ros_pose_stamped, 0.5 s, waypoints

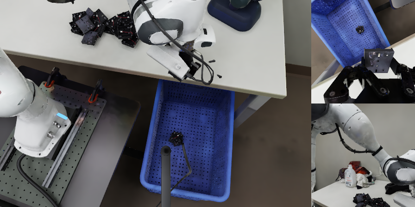R 276 -436 121, -2 -3 -100, 41 91 -4, 58. Camera -152 -481 831, 37 12 -92, 30 -95 0
pose: {position: {x: 0.2762, y: -0.4361, z: 0.1212}, orientation: {x: -0.209, y: -0.978, z: 0.017, w: 0.007}}
gripper: {position: 0.0581}

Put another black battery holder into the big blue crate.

pose: {position: {x: 0.1997, y: -0.5090, z: 0.1135}, orientation: {x: -0.408, y: -0.913, z: 0.003, w: 0.001}}
gripper: {position: 0.0179}
